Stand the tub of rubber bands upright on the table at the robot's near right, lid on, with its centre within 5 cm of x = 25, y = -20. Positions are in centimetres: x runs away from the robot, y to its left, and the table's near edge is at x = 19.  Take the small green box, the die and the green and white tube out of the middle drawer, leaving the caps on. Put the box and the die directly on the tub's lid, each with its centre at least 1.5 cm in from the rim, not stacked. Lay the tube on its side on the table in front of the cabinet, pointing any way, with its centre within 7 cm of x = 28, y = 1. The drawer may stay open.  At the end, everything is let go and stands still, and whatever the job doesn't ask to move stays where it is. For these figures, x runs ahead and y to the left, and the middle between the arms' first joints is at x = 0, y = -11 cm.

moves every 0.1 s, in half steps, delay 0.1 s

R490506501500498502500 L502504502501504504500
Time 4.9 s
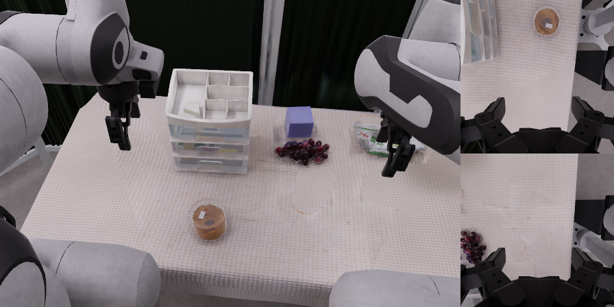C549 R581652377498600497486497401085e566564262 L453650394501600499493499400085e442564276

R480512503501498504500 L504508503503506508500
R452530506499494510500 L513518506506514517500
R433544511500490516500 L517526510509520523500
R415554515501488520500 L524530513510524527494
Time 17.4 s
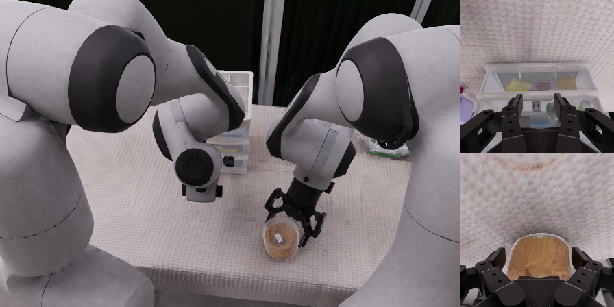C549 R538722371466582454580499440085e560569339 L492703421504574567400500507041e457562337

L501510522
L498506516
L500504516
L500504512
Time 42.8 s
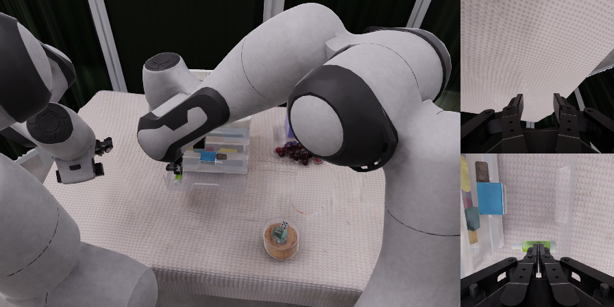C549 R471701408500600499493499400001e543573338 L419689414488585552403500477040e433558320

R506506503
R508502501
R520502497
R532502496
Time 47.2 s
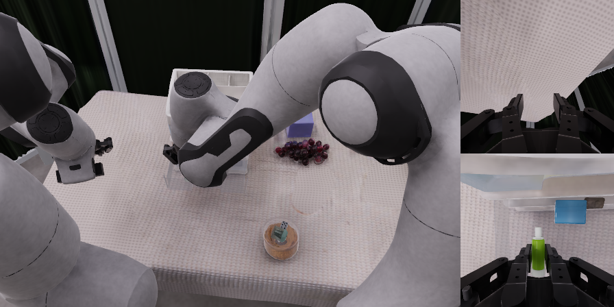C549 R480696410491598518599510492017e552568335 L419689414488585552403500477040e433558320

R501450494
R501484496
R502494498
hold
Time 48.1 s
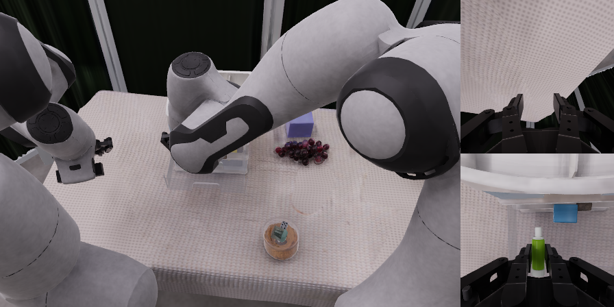C549 R480690409492598518599510492017e554564328 L419689414488585552403500477040e433558320

R510494438499500494490
R509492416499502494490
R511492402501502492490
R515492403501500492490
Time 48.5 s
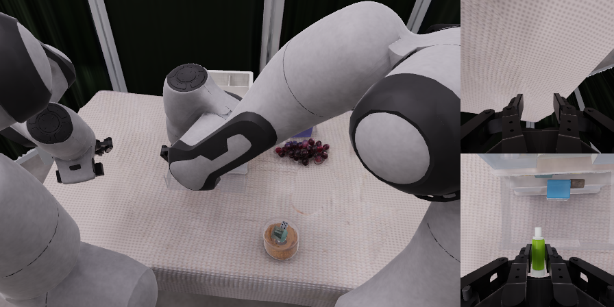C549 R482688393496598517600505492017e554561319 L419689414488585552403500477040e433558320

R514512421499500494490
R510530436499500494490
R503570465
R500594486
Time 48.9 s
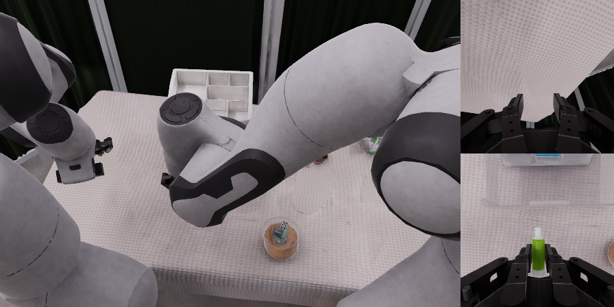C549 R484694379501599517600500493017e554561315 L419689414488585552403500477040e433558320

R498600498500502500490
R501588504
R493564505
R492562501
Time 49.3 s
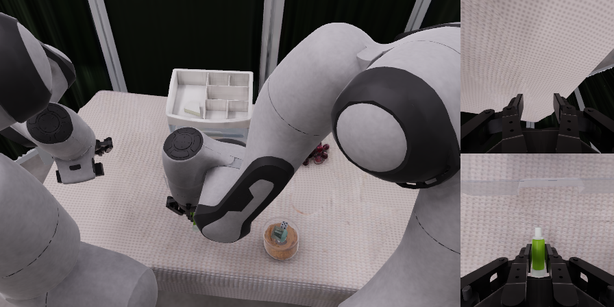C549 R484712378502599517600500492017e550566329 L419689414488585552403500477040e433558320

R497550504
R497538506
R497520504
R496514501
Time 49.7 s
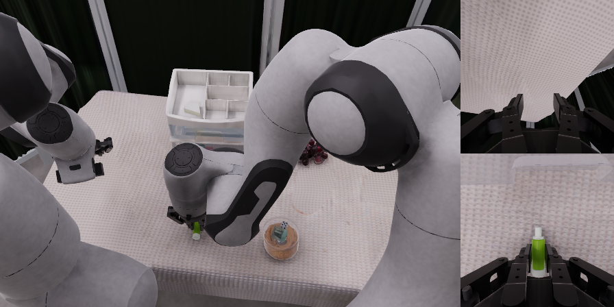C549 R484720379502599517600500492017e546571336 L419689414488585552403500477040e433558320

R498508502500500500517
R498506502500500500517
R498504502500500500517
R498502502500498500509
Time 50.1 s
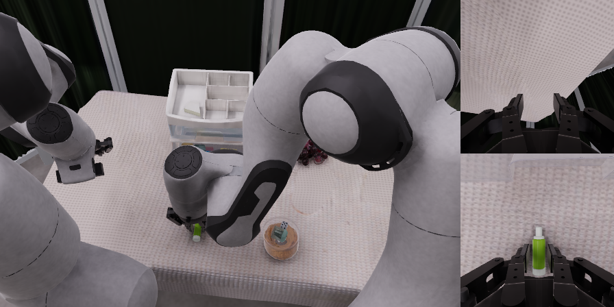C549 R484721379502599517600500492033e546571337 L419689414488585552403500477040e433558320

hold
hold
hold
hold
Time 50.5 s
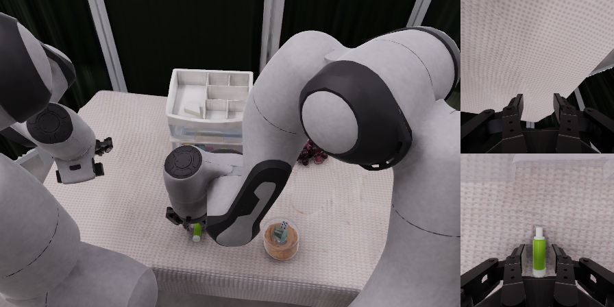C549 R484722379502599517600499492034e546571337 L419689414488585552403500477040e433558320

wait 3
R500486498
R500470498
R512430496500500500507
R527404492500500498507
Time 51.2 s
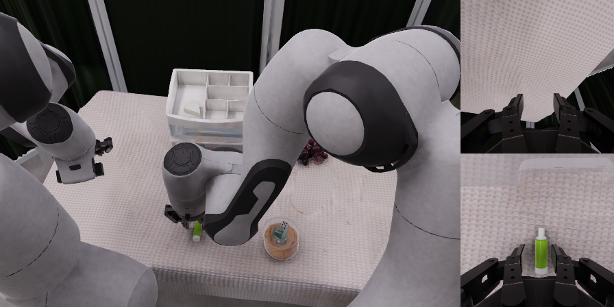C549 R484716379501599517600500492036e548568330 L419689414488585552403500477040e433558320

R545390488500500498518
R552394483500500498513
R542424484498500500515
R529452488498500500506
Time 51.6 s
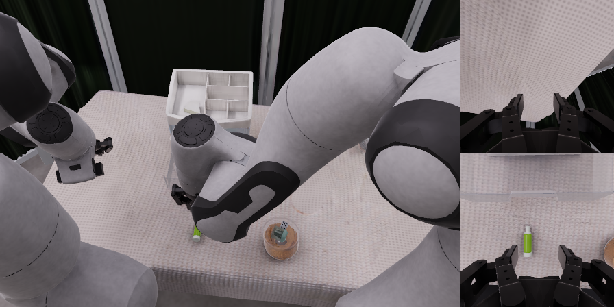C549 R493694378502598518600500492054e555559311 L419689414488585552403500477040e433558320

R511486492498500500505
R506498497
R504502497
hold
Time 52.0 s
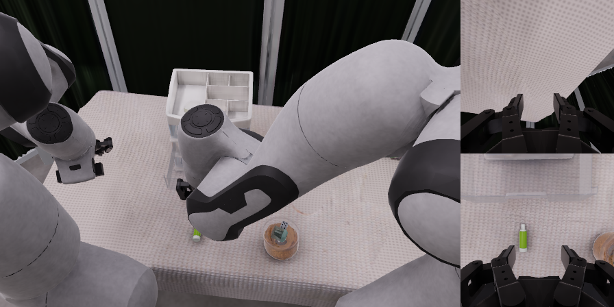C549 R494693377501598517600500492060e556558303 L419689414488585552403500477040e433558320

hold
hold
hold
hold
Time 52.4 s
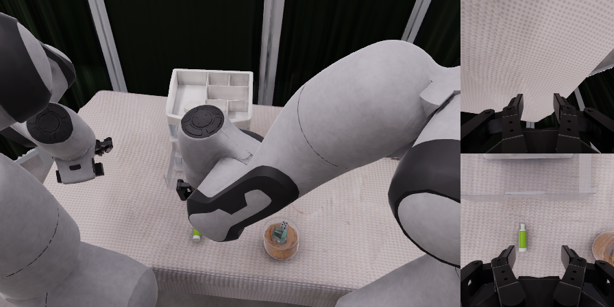C549 R494693377501598517600500492060e556558303 L419689414488585552403500477040e433558320

hold
hold
hold
hold
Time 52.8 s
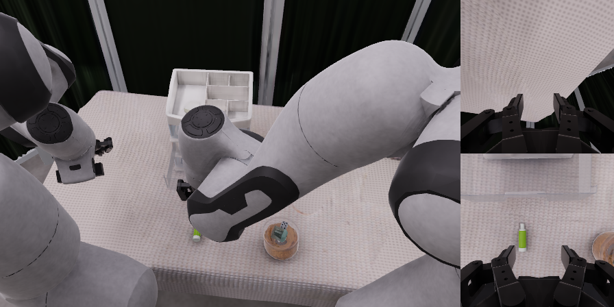C549 R494693377502598517600500492060e556558303 L419689414488585552403500477040e433558320

hold
hold
hold
hold
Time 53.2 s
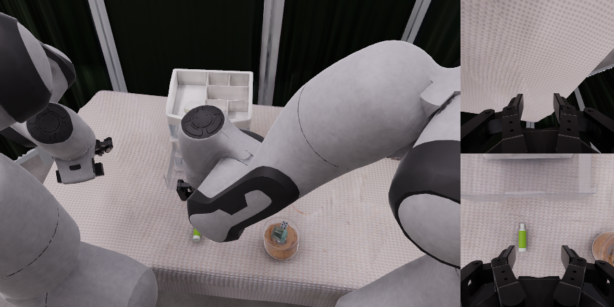C549 R494693377502598517600500492060e556558303 L419689414488585552403500477040e433558320

done
